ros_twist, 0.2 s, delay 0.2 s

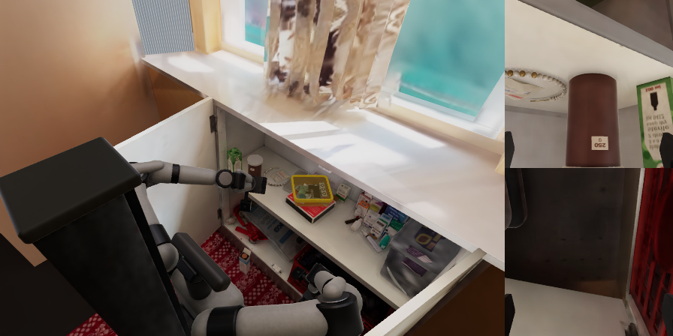R 319 -185 -109, 4 0 -100, 100 -1 4, 89. L 432 263 96, 55 39 -74, -57 82 0, 87. Camera -156 -319 934, 53 52 -67, 71 -71 1

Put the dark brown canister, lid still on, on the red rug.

right_twist: {linear: {x: 0.000, y: 0.000, z: 0.000}, angular: {x: 0.00, y: 0.00, z: 0.00}}
right_gripper: {position: 0.089}
left_twist: {linear: {x: 0.015, y: 0.025, z: 0.005}, angular: {x: -0.01, y: 0.00, z: 0.02}}
left_gripper: {position: 0.087}
